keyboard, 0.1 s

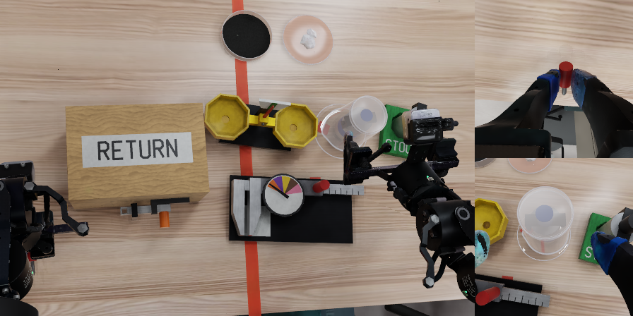R 369 753 207, -11 66 74, 99 0 14, 89. L -123 837 35, 2 98 -20, 99 1 15, 11. Camera 873, 20 96 21, 98 -20 0

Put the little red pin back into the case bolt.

L> s1 x11
